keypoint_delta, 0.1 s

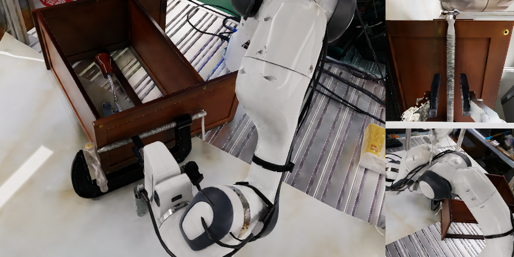R -50 654 446, -48 8 87, -4 -100 7, 24. Camera 776, 9 79 61, 99 -11 0

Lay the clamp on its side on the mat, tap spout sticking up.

R493501513498496499498505499
